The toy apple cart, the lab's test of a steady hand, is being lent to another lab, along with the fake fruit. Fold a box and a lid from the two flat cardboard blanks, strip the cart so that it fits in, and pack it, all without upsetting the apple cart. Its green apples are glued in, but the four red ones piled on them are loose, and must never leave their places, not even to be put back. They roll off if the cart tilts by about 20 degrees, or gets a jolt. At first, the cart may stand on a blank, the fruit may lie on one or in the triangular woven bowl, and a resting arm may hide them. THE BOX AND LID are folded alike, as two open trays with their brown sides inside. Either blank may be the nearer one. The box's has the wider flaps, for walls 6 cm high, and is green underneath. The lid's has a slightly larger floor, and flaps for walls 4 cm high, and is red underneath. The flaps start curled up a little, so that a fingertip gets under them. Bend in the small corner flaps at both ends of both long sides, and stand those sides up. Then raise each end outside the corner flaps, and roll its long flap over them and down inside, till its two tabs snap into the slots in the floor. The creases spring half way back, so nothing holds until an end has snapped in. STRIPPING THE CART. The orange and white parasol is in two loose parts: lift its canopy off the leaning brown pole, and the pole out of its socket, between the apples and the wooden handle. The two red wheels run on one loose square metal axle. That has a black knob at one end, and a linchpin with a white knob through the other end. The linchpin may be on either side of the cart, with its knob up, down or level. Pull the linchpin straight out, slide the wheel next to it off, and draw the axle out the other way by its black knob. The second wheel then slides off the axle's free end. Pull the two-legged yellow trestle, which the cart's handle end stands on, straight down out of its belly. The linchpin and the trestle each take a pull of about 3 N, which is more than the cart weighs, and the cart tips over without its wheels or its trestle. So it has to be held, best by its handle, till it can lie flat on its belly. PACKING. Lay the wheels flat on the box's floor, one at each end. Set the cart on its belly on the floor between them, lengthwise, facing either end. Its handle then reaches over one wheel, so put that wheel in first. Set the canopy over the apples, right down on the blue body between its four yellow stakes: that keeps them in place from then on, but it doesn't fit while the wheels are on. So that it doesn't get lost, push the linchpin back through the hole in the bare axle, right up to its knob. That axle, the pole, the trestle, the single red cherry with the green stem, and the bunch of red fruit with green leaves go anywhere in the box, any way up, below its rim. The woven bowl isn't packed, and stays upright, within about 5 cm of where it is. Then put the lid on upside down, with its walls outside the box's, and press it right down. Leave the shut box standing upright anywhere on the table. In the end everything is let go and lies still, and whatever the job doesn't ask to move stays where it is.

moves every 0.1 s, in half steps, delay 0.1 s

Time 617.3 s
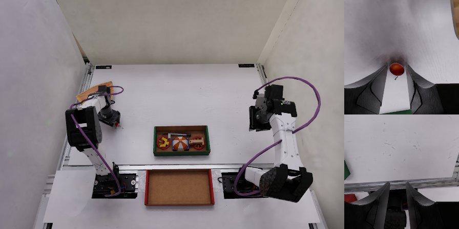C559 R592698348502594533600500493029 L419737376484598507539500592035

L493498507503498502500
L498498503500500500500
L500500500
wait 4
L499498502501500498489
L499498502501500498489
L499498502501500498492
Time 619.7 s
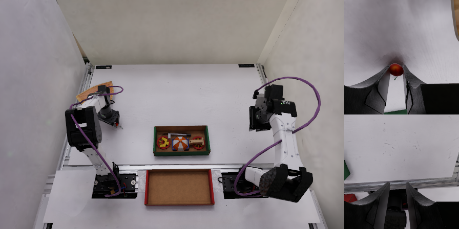C559 R592698348502594533600500493029 L419735376485599507539499592023

L506376516515498503490
L514354505512498503490
L538350490509502504490
L561358478507506507490
L602410460499526509490
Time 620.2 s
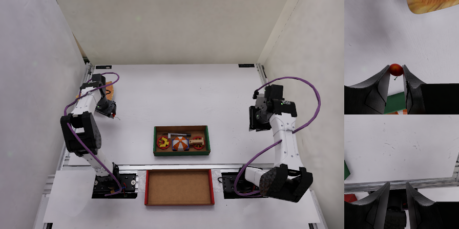C559 R592698348502594533600500493029 L422713379484597515540492591023

L624456453495544511490
L629484460498552513490
L624490471505552513490
L624490485511548512490
L630488494515548510490
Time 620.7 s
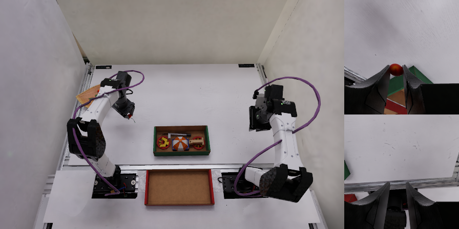C559 R592698348502594533600500493029 L449709373486597517568497573023

L639486498516546508490
L646486502518546505490
L652486504518544505490
L651488499518542505490
L646488495517538504490
